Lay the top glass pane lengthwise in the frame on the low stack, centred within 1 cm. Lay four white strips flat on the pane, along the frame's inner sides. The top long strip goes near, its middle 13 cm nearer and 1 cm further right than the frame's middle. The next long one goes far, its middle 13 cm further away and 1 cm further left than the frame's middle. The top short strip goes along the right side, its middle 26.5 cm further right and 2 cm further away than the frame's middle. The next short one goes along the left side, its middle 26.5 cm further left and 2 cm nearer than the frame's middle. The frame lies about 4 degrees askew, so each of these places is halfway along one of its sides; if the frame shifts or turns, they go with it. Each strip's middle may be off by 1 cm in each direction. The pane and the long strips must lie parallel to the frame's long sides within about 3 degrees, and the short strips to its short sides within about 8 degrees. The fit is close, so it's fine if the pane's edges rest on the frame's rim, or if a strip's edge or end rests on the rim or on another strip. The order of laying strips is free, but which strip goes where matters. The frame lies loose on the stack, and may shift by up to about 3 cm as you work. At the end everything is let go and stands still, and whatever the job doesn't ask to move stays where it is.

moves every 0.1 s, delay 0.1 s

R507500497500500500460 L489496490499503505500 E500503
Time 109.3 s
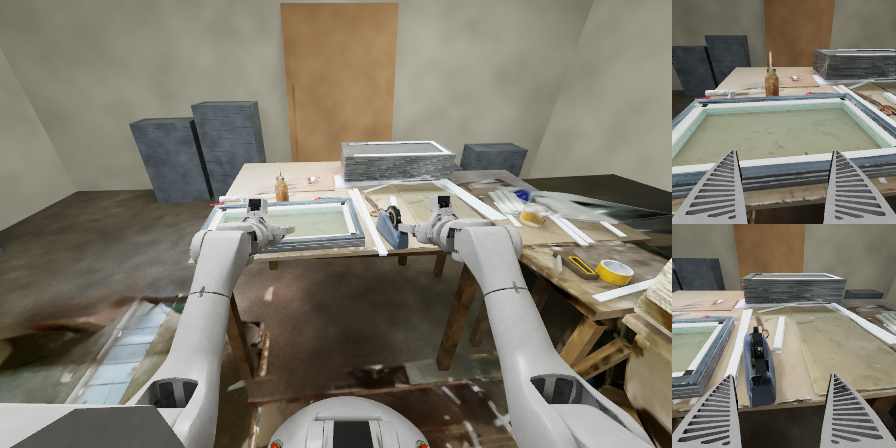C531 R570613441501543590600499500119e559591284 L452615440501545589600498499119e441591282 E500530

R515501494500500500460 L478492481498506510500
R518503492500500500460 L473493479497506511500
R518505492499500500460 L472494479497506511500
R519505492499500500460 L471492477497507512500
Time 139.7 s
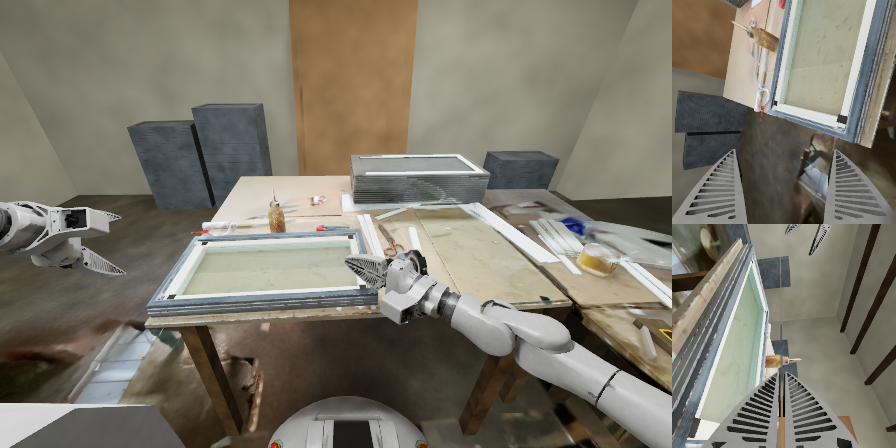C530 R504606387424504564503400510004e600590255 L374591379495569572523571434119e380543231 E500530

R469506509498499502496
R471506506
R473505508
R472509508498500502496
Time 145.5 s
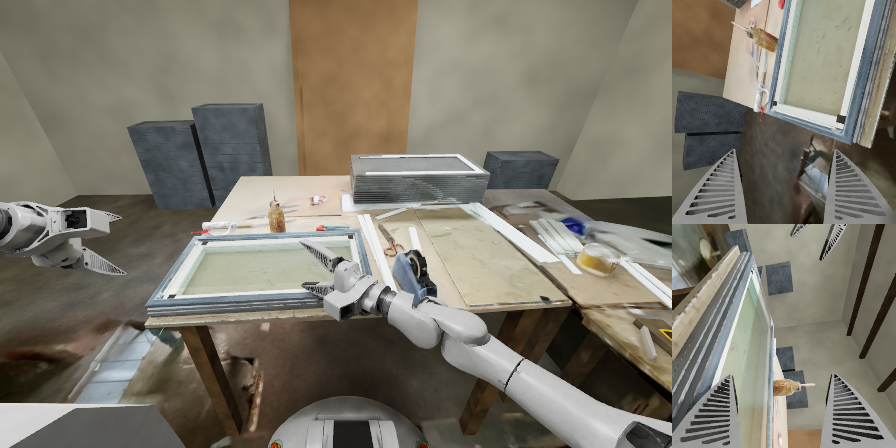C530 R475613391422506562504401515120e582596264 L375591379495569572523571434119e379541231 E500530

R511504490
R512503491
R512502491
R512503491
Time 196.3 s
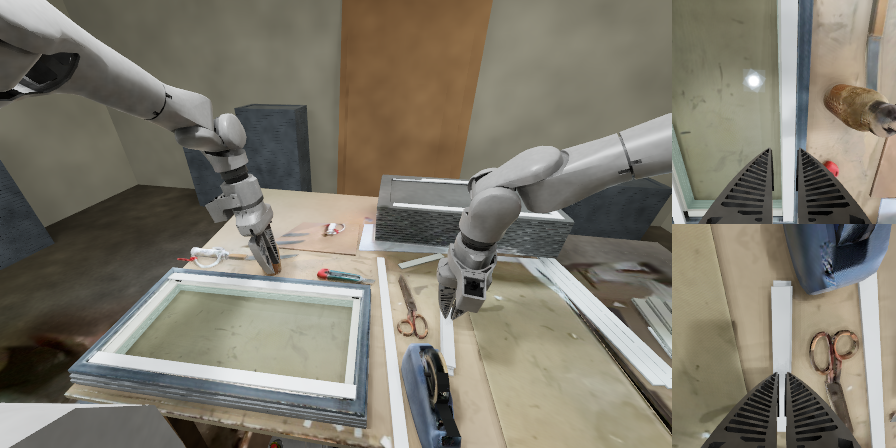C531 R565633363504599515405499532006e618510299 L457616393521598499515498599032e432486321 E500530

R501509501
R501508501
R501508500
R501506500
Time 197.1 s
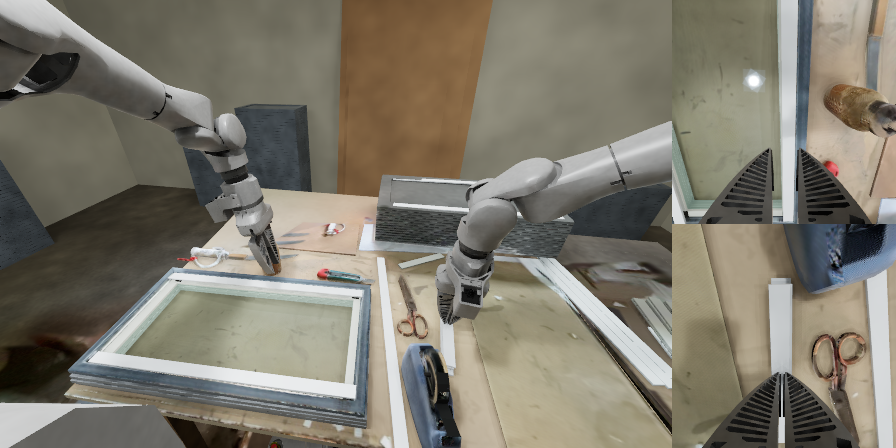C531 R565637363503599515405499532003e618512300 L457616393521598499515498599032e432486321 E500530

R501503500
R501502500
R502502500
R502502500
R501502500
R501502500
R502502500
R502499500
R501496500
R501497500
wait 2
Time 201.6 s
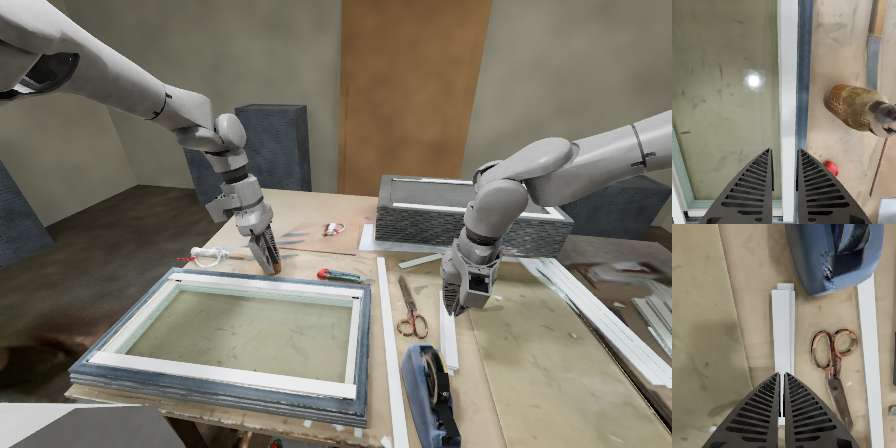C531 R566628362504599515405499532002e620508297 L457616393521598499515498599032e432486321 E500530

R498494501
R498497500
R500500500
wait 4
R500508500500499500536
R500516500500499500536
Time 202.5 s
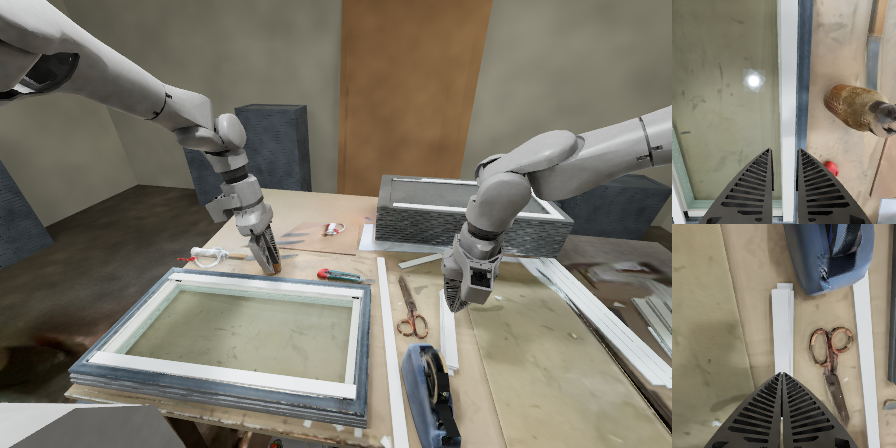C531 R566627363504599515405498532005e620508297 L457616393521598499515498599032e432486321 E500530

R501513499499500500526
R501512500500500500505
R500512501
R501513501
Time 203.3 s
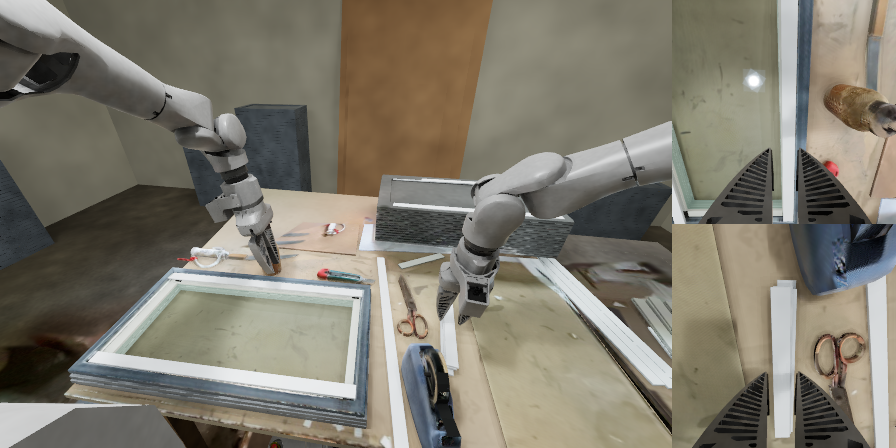C531 R566635363503599515405498530035e619511299 L457616393521598499515498599032e432486321 E500530

R501505501
R501505501
R501506502
R501505501
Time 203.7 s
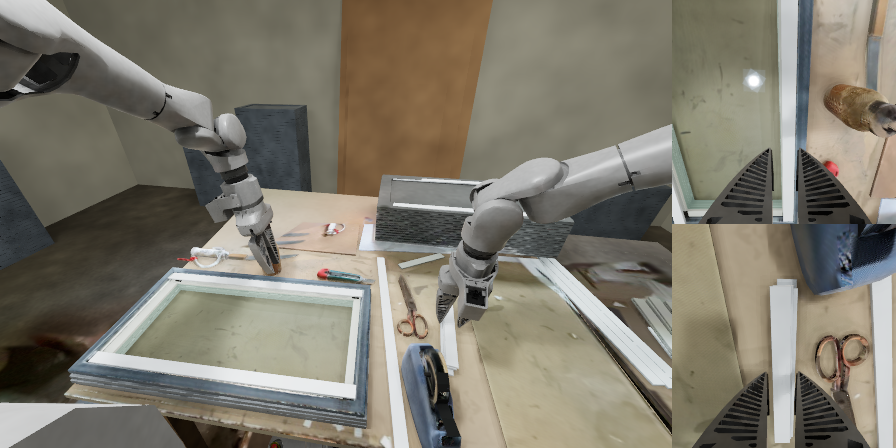C531 R566637363503599515405498530035e619512299 L457616393521598499515498599032e432486321 E500530

R501503501
R501501501
hold
hold
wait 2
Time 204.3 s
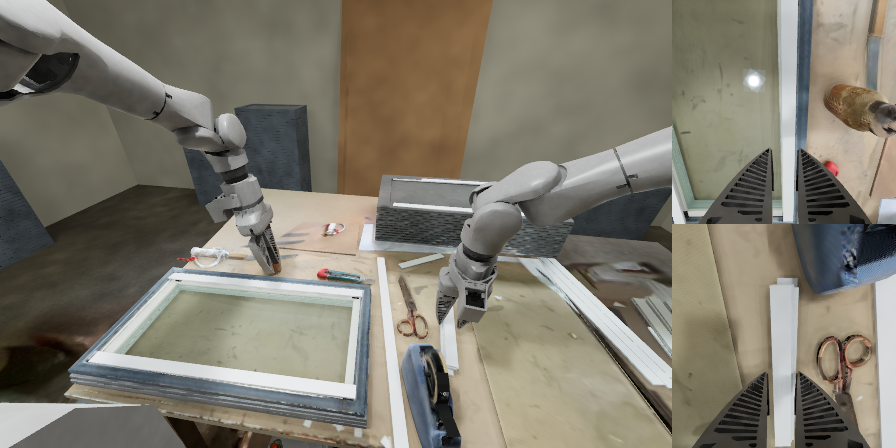C531 R566638363503599515405498531035e619512299 L457616393521598499515498599032e432486321 E500530

hold
hold
R500501501
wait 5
R500500500500499500495
R500500500500499500495
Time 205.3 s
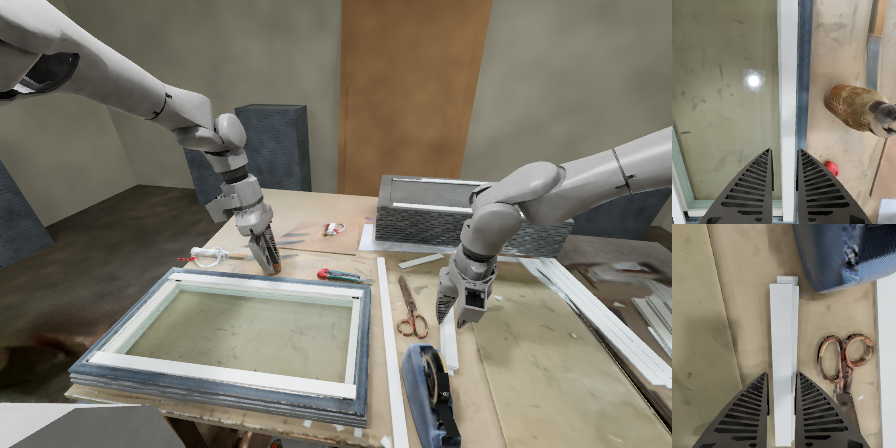C531 R567639363503599515405498531034e619512300 L457616393521598499515498599032e432486321 E500530

R500500499499500500494
R500500498499500500494
R499500498500499500494
R499500499500499500494
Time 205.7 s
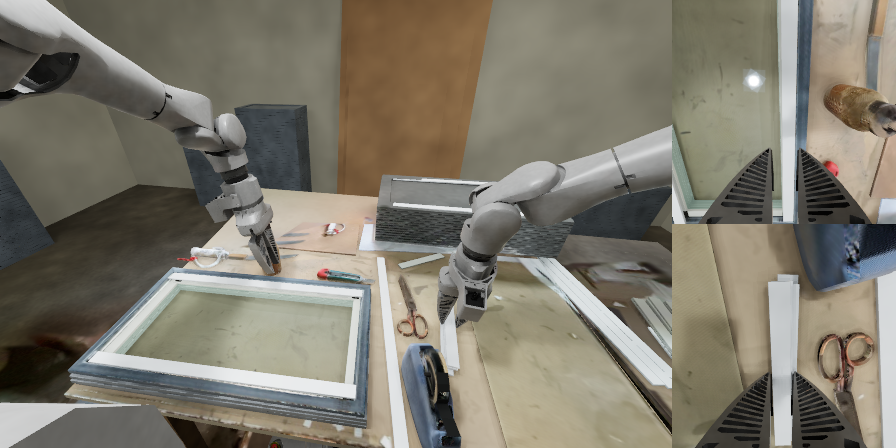C531 R567639363503599515405498530025e618512300 L457616393521598499515498599032e432486321 E500530

hold
hold
hold
R500500500500500500507
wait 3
R500498500
R500495500
R500493500
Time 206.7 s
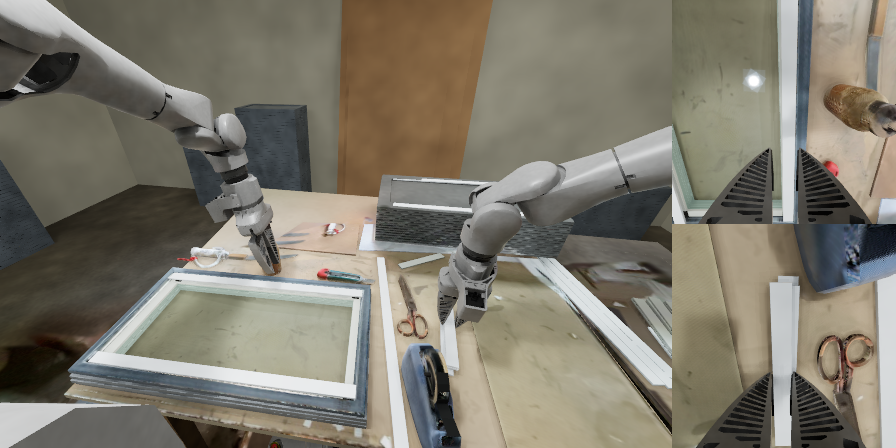C531 R567638363503599515405499530023e618512300 L457616393521598499515498599032e432486321 E500530

R500493500
R500496500
hold
hold
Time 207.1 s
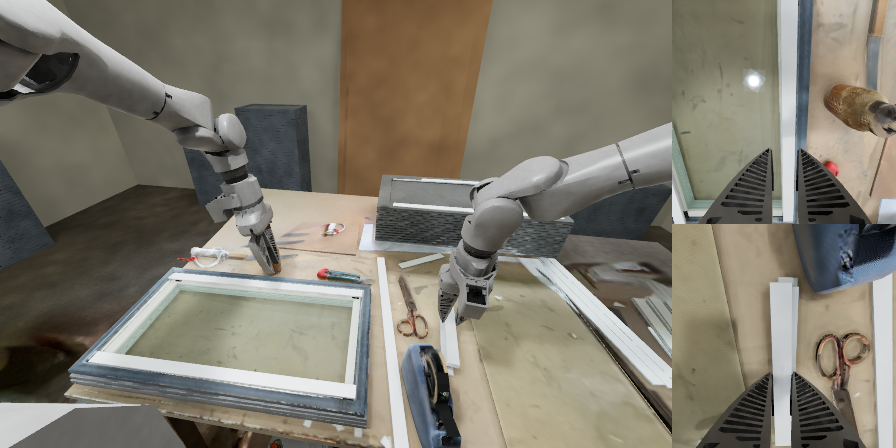C531 R567637363503599515405499530023e619512299 L457616393521598499515498599032e432486321 E500530

hold
R498501501
R495502501
R495503502
R498505502
R499506502
R499505502
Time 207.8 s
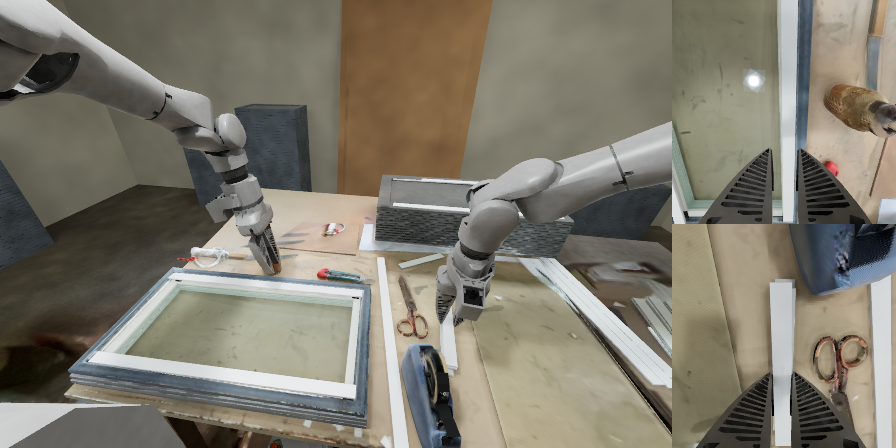C531 R565638363503599515405499530023e618512300 L457616393521598499515498599032e432486321 E500530

R500502503
R500501503
R500500503
R499500503
R499500503
hold
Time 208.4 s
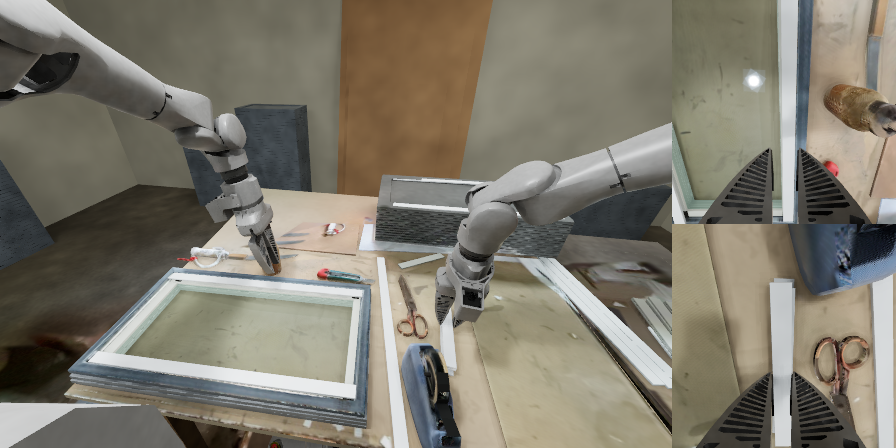C531 R565639363503599515405499530023e618512301 L457616393521598499515498599032e432486321 E500530

hold
hold
R500500500500500500514
R500500500500500500511
R500500500500500500507
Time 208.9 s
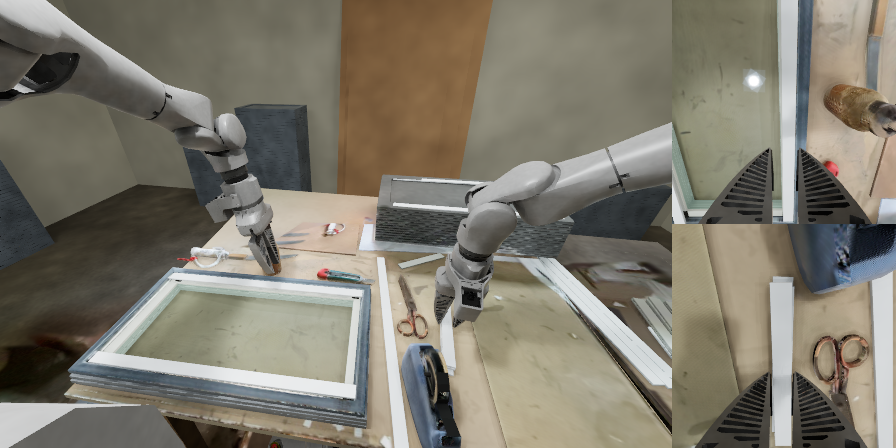C531 R565639363503599515405499530030e618512301 L457616393521598499515498599032e432486321 E500530

hold
hold
hold
R500499500
R500498500
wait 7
R500500499500500500495
R500500499500500500495
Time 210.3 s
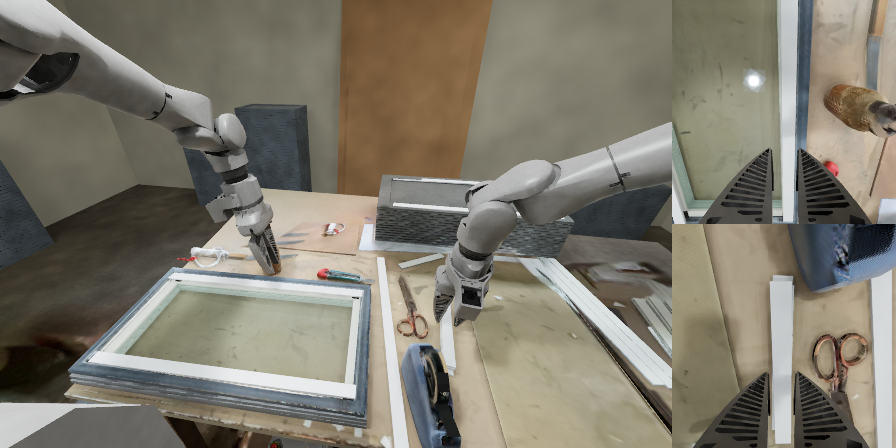C531 R565638364503599515405499530032e618512301 L457616393521598499515498599032e432486321 E500530

R500500499500500500494
R501500500500500500494
R501501500500500500495
hold
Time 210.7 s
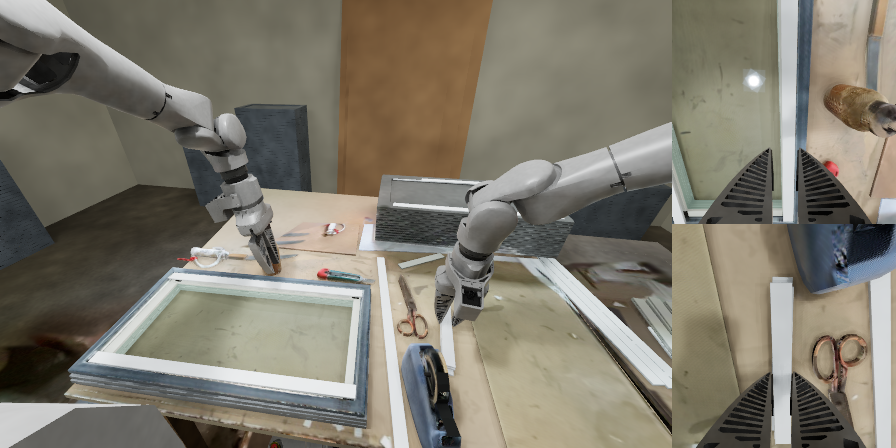C531 R565638363503599515405498530023e618512300 L457616393521598499515498599032e432486321 E500530

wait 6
R500498499
R500496499
R500494500
R500493500
R499495499
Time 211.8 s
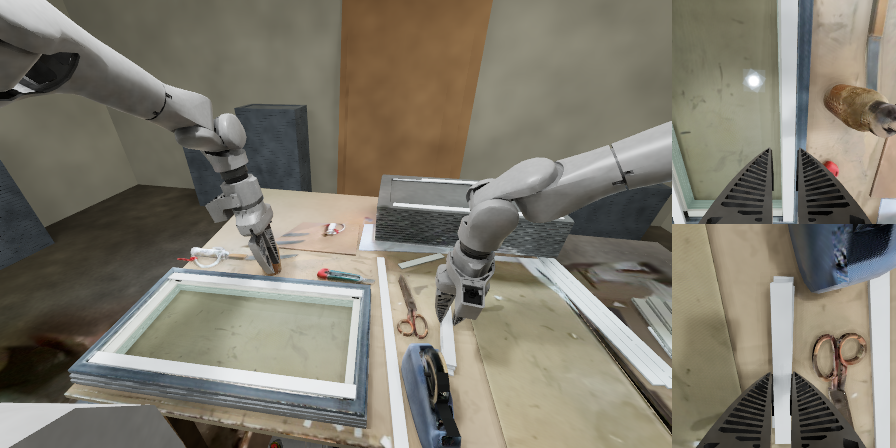C531 R565637364503599515405499530023e618512300 L457616393521598499515498599032e432486321 E500530

R499497499
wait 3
R499501500
R499504500
R500506500
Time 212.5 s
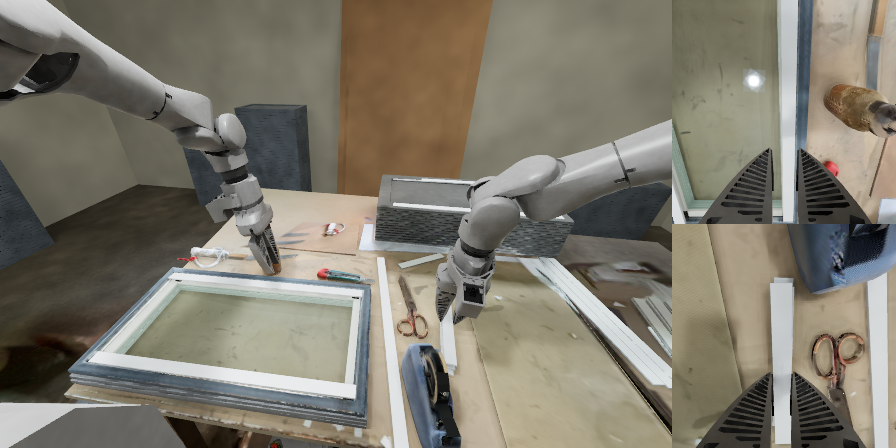C531 R565636363503599515405499530023e618511300 L457616393521598499515498599032e432486321 E500530

R500506501
R500504502
R500502502
R500501502
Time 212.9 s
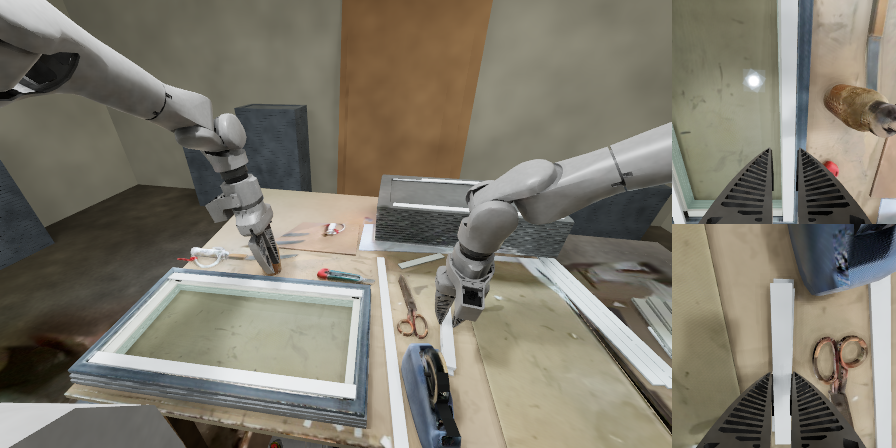C531 R565638363503599515405499530023e618512300 L457616393521598499515498599032e432486321 E500530

R500501502
R500500502
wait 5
R500500500500500500495
R500500500500500500495
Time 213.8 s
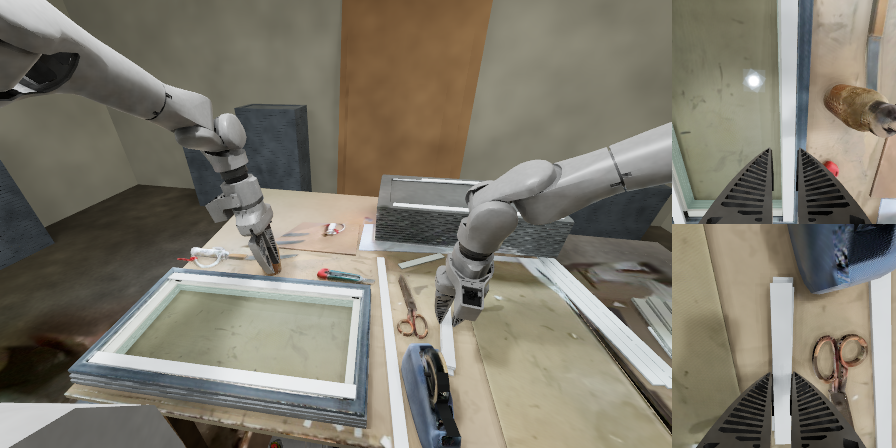C531 R565638363503599515405498530023e618512300 L457616393521598499515498599032e432486321 E500530

R500500500500500500495
R500500500500500500507
hold
hold
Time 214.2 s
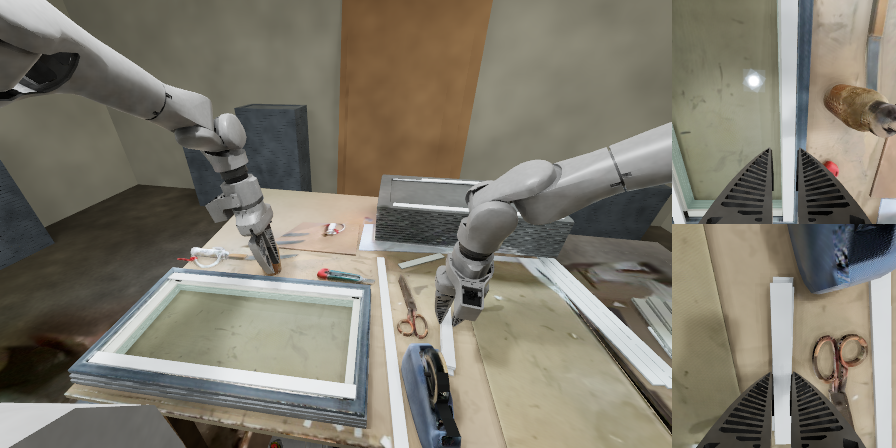C531 R565638363503599515405498530022e618512300 L457616393521598499515498599032e432486321 E500530

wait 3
R500496500
R500491500
R500492500
R499496498
R499498498
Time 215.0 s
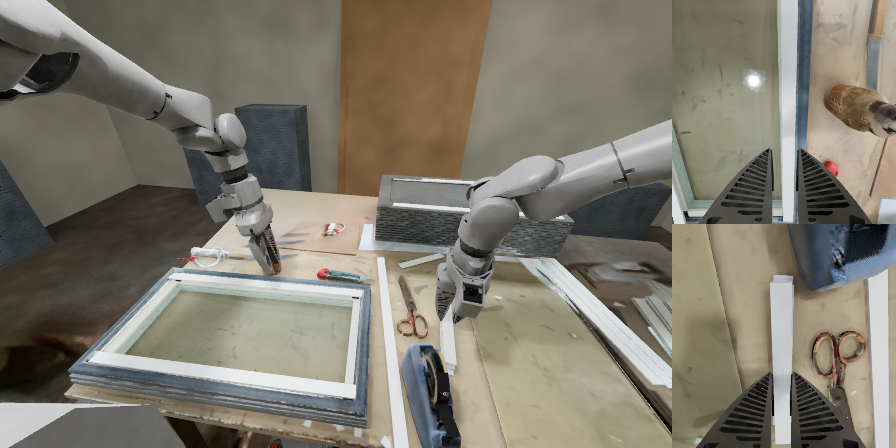C531 R565636364503599516405499530022e618511300 L457616393521598499515498599032e432486321 E500530

R499499498
R499499498
R499499498
hold
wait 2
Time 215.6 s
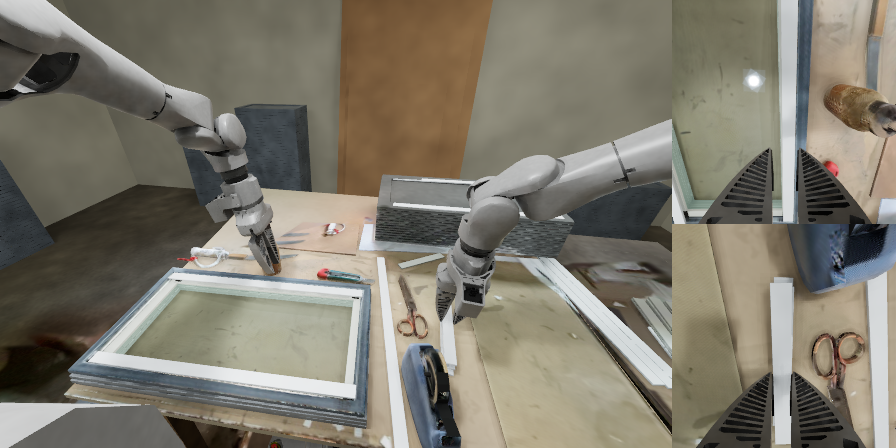C531 R565636363503599515405499530022e618511300 L457616393521598499515498599032e432486321 E500530

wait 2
L497500499500492500500
L495499497500484500500
R500485502 L494499497500483500500
R500470504 L495498498501486500500
R499462508 L495499498501487500500
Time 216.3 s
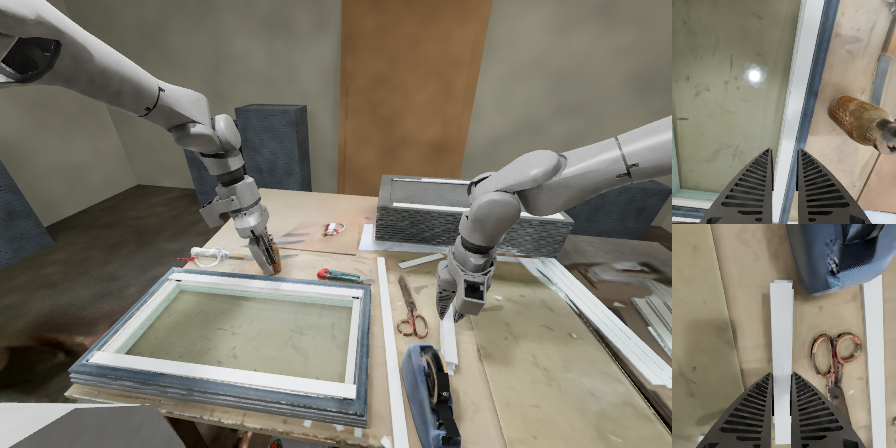C531 R565633363503599515405499530022e618510300 L456616392521598504496497600032e430483319 E500530

R499474506 L496498498500491500500
R491477507501499499500 L495499497500490500500
R482475508 L495499497500486499500
R482478509500498500500 L495499497500487499500
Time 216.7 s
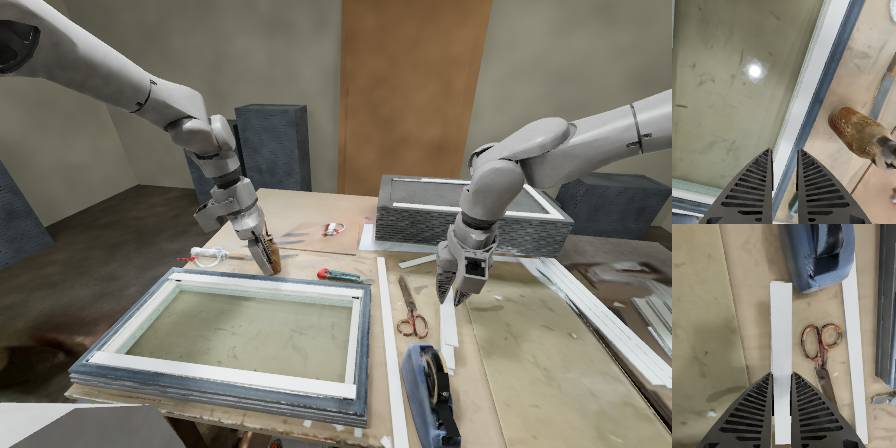C531 R562621365503599515405499530022e617505300 L454616392521598507480497598032e428480317 E500530

R480482509 L494499498500487500500
R475483508500498499500 L495499497500486500500
R476485508 L496498497500488500500
R473492507501498499500 L497498498501488500500
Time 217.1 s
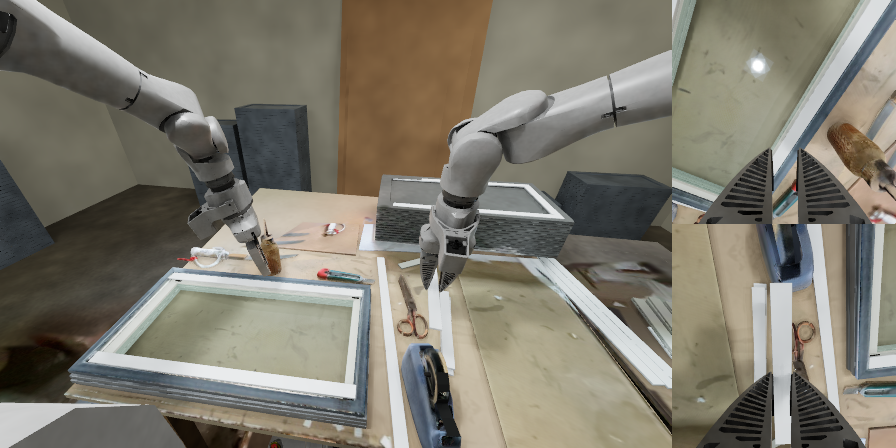C531 R553613368503599515404499527022e612501305 L452616390520597511462497592032e425478315 E500530

R468497505501498500500 L497498498501487499500
R466500503500498500500 L496498497500487499500
R466503499500498499500 L496498497500487500500
R465506496500498499500e473494516 L496499497500486500500
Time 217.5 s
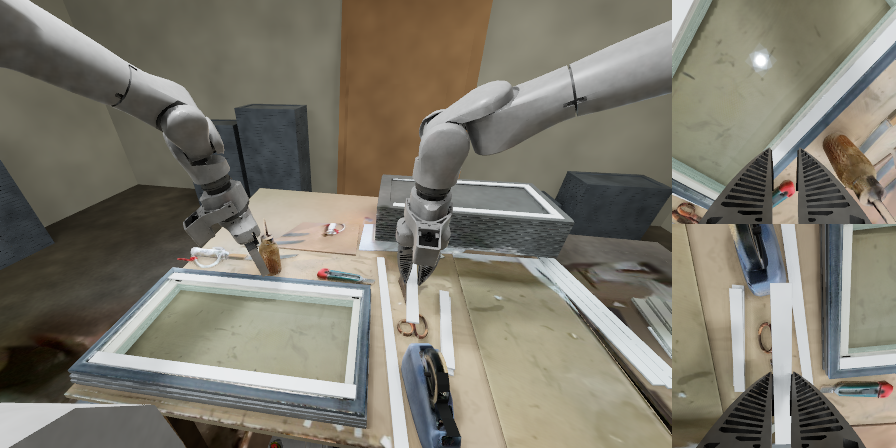C531 R540611370502599515403499524022e604499311 L450615390518597516446497584032e422477313 E500530

R465507494500497500500e474494515 L496499497500487500500
R467508493 L495499497500487500500
R467509490500498500500 L496498497500487499500
R467512486500498500500 L496498497500487499500
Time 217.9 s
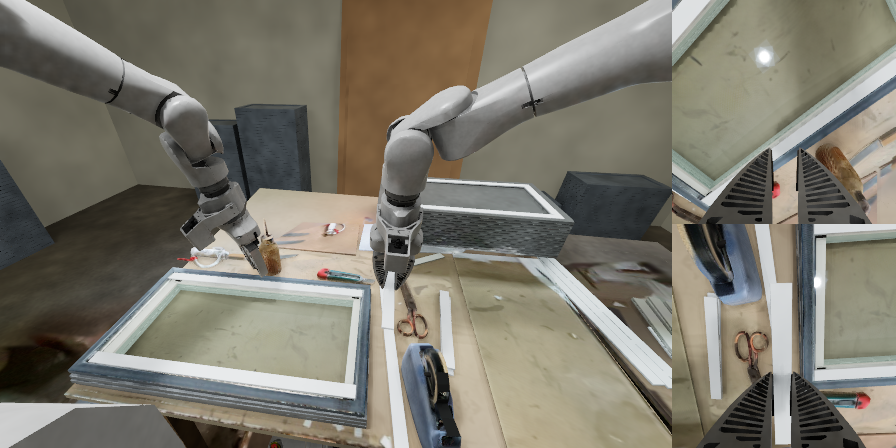C531 R526613368502599515402499521022e595498316 L448615389515597519431497572032e420476311 E500530

R469515484500498499500 L496498497501486500500
R471518481500498499500 L496499497501486500500
R476517483 L497499497500488499500
R479517484500498500500 L497498498500488499500
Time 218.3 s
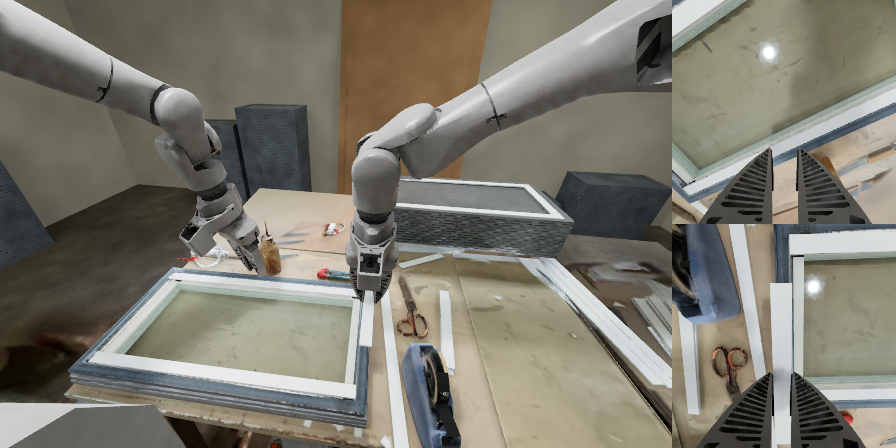C531 R515618362502599516402500518022e587500321 L446615387512597522418497557032e418476310 E500530

R482516486 L496498498500488500500
R484515488 L496499497500490500500e492502496
R487512492 L496500497500492500500e492503497
R492511493e491501502 L498501496500492499500
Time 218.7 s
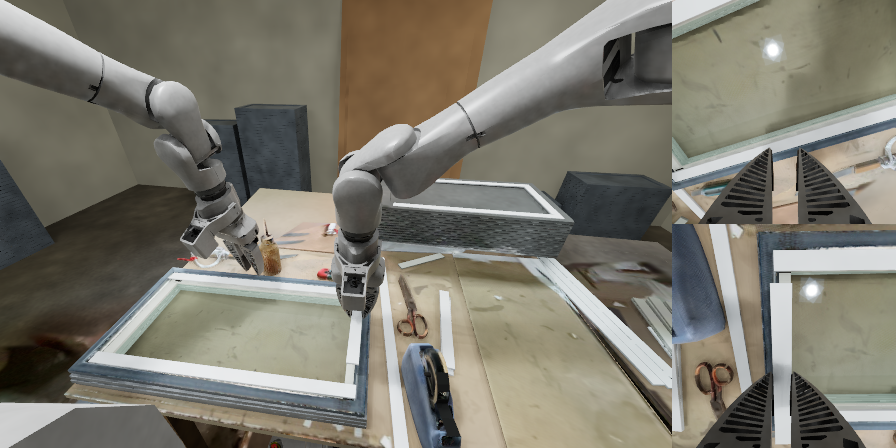C531 R508623357502599515401500516022e582502323 L445614387508597524410497544032e416476308 E500530

R496511495e494501501 L499501497500493500500
R500510497500499500500 L499500499500494500500
R500509498 L499500500500495500500
R500509498 L498500500500496500500
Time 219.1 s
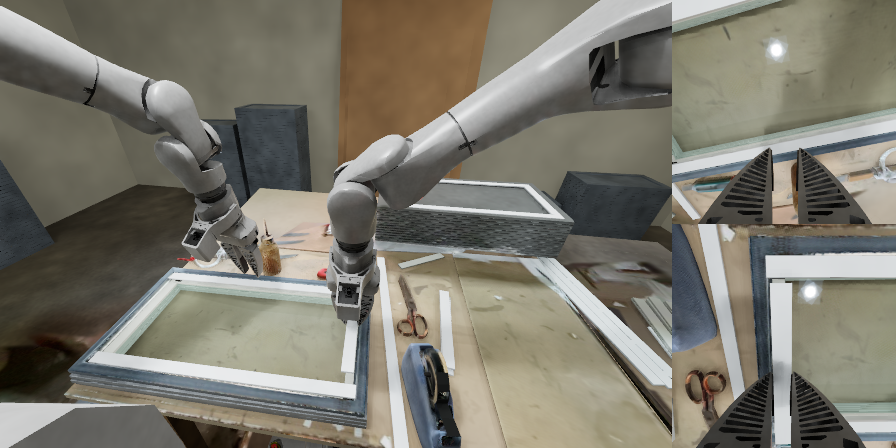C531 R506626355501599515401499515022e579503324 L444614385506597525406497535032e414476308 E500530

R500509498 L499499500500496500500
R500509499 L499499500501496499500
R501508499 L499500500501496500500
R501506499
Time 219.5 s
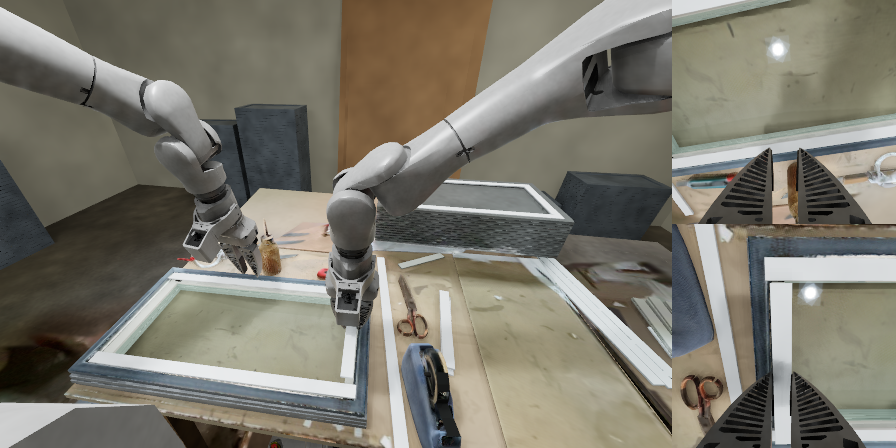C531 R506629354501599515401499515022e579504324 L443614385505597525405497530032e414476307 E500530

R501504500
R501503501
R501502502
R501502502
R501502501
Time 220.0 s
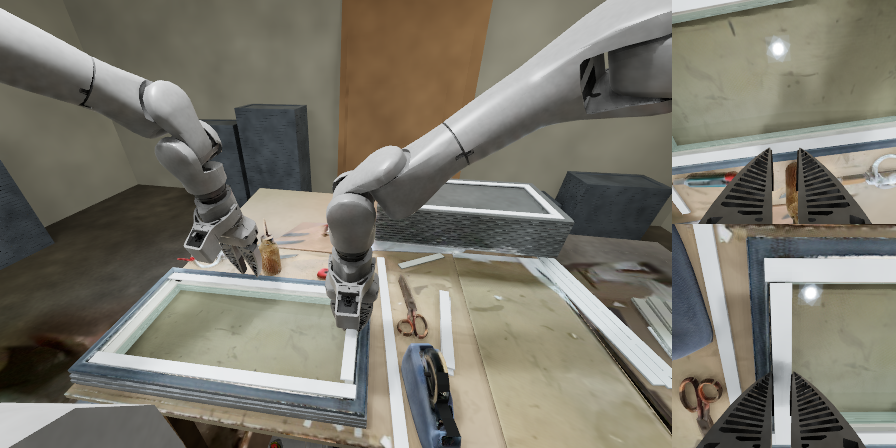C531 R506630353501599515401499515022e579505324 L443614385505597526404497528032e414476307 E500530

hold
hold
hold
hold
R500500500500500500514
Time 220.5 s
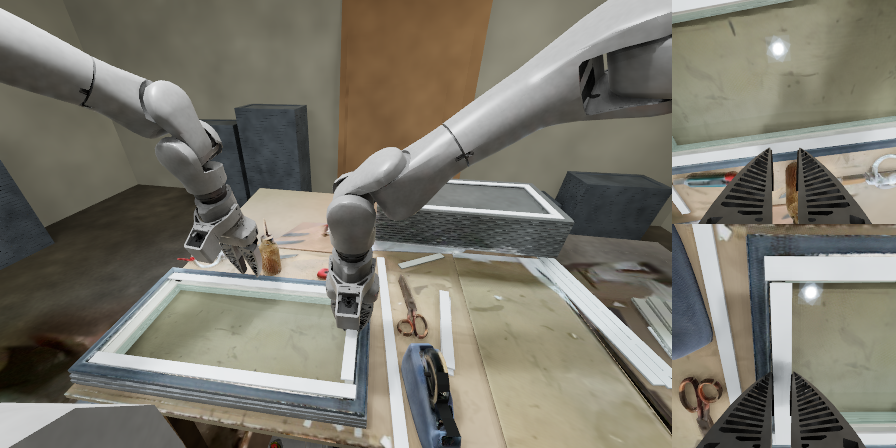C531 R506630353501599515401499515022e579505324 L443614385505597526404497528032e414476307 E500530

R500500500500500500512
R500500500500500500508
hold
hold
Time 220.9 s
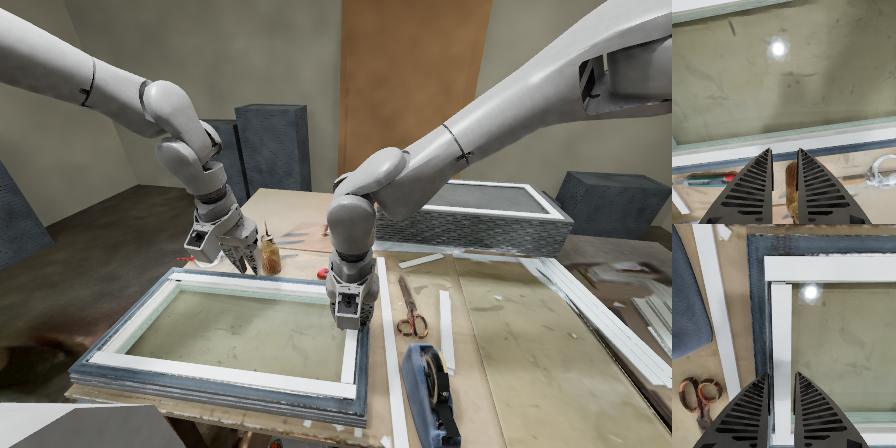C531 R506630353501599515401499515033e579505324 L443614385505597526404497528032e414476307 E500530

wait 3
R502492501 L515500498
R505485501 L530500496
R506480501 L538501495
R502485500 L524502495
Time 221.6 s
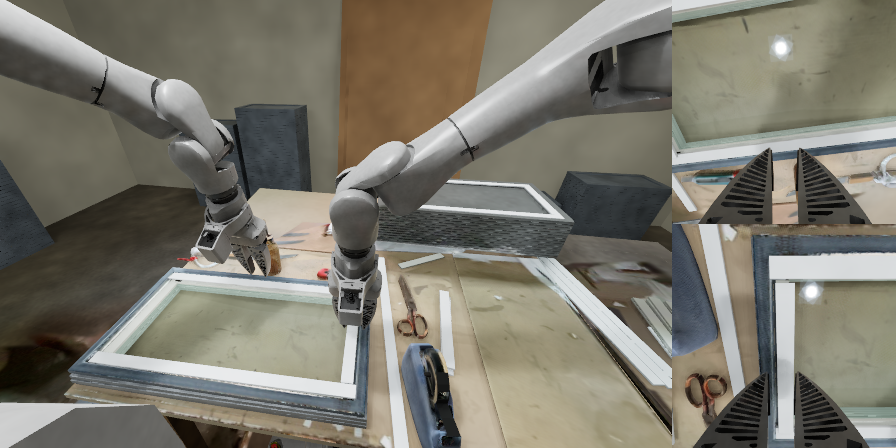C531 R507627354502599516401499515033e580503323 L451614384505596526404497528032e416475308 E500530

R509485501500501500500 L524502495
R517482502 L532501495
R522480504 L538502494
R515487502 L524502496
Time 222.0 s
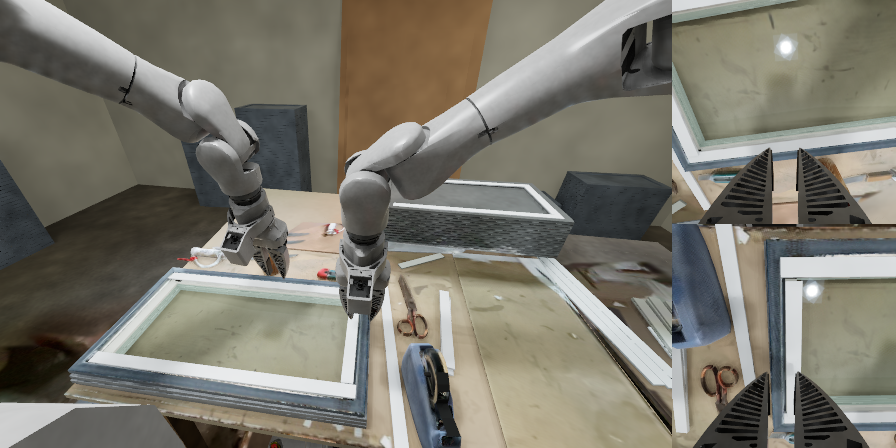C531 R512621355502599516401499516033e585499321 L462614382505596526404497528032e422474311 E500530

R519488503500501500500 L524502496
R527486505 L532502495
R532483507500501500500 L538502493e515504509
R521488504 L524502495e508505506
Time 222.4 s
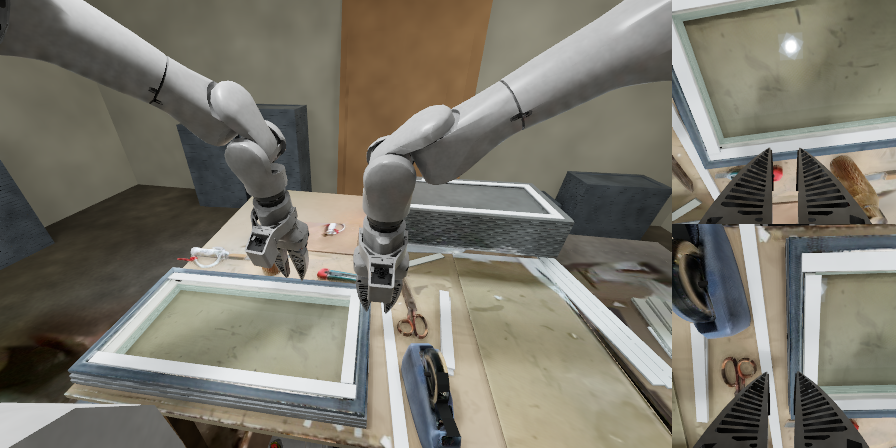C531 R521617356502599516402499518033e592496317 L474614381505596526404497528032e428474313 E500530

R522490504500501500500 L524504494
R530491505 L532502494
R536490507500501500500 L538502494
R523492504 L524502497
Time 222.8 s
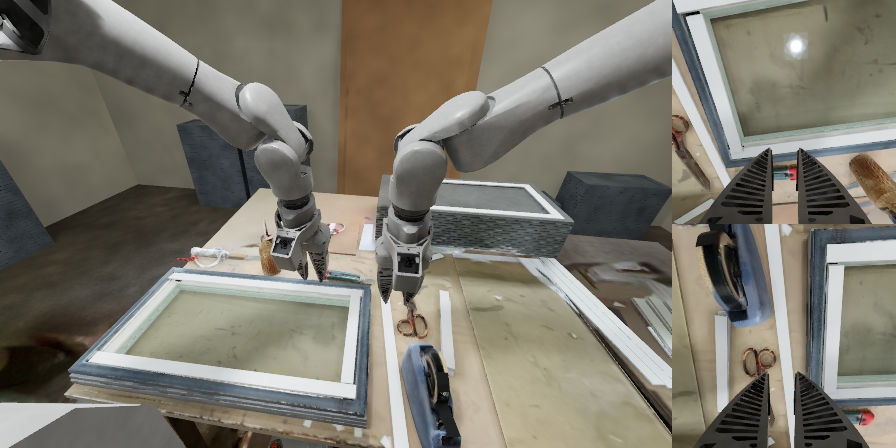C531 R532613358503599515402500519033e600494312 L485614378505597526404497528032e433475315 E500530

R523494504500501501500 L524502497
R531497505 L531501496
R535496506500501501500 L537502495
R523496505 L525502497
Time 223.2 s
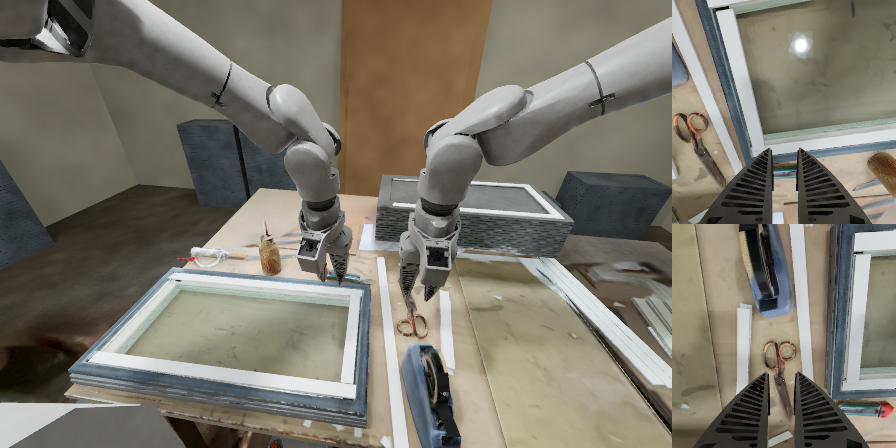C531 R544612360503599515402500520033e608494306 L496614376505597526404497528032e440476317 E500530

R523497505500501501500 L525502497
R530498506 L532501496
R536498507500502500500 L537502494e520510506
R524498505 L525502496e512508505
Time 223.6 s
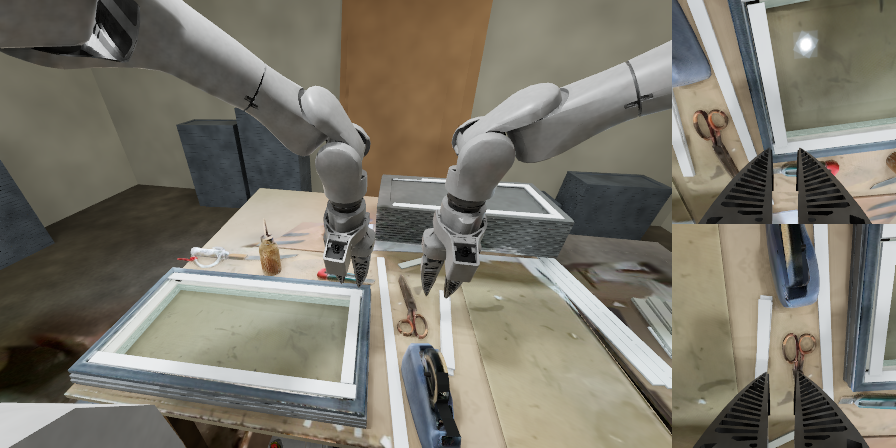C531 R555612362503599515402499522033e614496300 L508614375505596526404497528032e448477318 E500530

R524498505 L525503495
R530499505 L532502496
R535498506500501501500 L538502494
R524498505 L526502496
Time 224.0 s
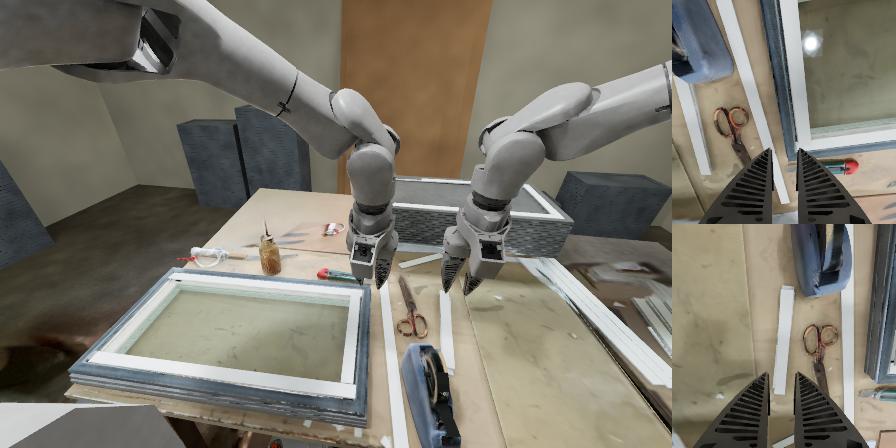C531 R567613364503599515403499523033e619497295 L519614373505597526404497528032e455480320 E500530

R525498505 L526502496
R531499505500501500500 L532501495
R536499506 L538501493
R524498504 L526502495
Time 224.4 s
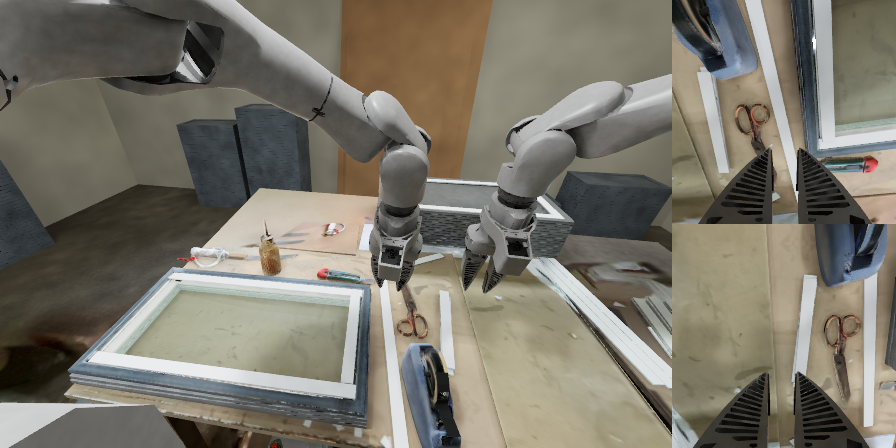C531 R579613366503599515403499524033e622500290 L531615371504597526404497528032e464483320 E500530

R524499504500501501500e507510492 L525503496e514512502
R530499505500501500500e507512491 L530503495e518515501
R535500505499502500500 L535505493
R524500503 L525504494
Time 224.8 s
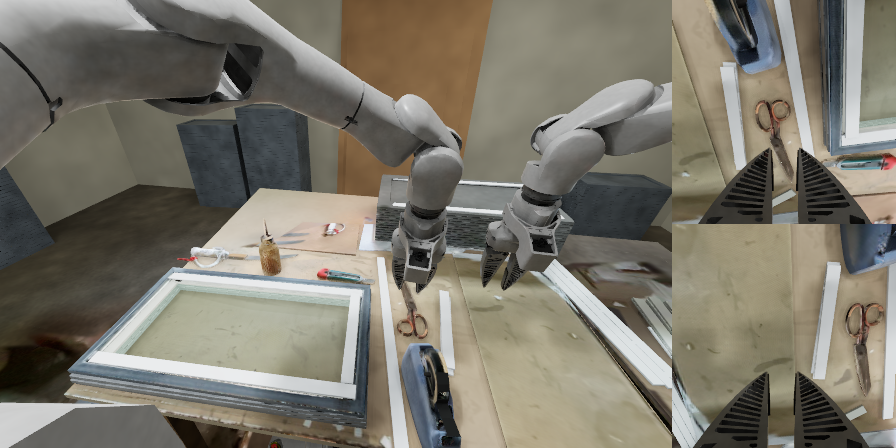C531 R591613368504599515403500526033e625503287 L541615370504596526404497528032e471487319 E500530

R524500504 L522506494
R530501504500501501500 L523508494
R536501504 L527509493
R525501501 L520507494e510516501
